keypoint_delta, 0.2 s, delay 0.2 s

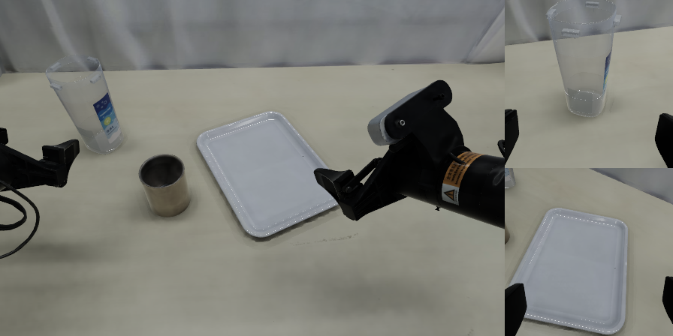R 132 314 294, -47 51 72, 78 -14 61, 100. L -298 343 337, 10 41 91, 99 7 -14, 100. Camera 488, 1 76 65, 100 -1 0

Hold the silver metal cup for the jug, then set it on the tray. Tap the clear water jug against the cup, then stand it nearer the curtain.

R458514528484494468462501494 L496519532513486498513499505
